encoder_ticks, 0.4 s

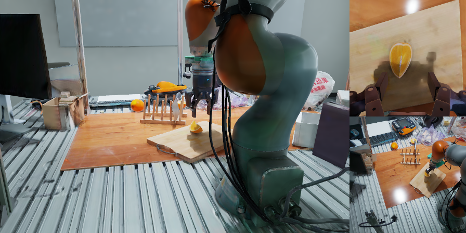R joints 2 21 1 -111 -1 48 -12, 439 24 92, 0 0 -100, 29 -96 0, 67. Camera -584 314 407, 94 -17 -29, -18 -98 0
2074,2288,2061,785,2035,2595,1916,67

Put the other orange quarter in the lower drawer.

2105,2314,2049,788,2041,2571,2009,68
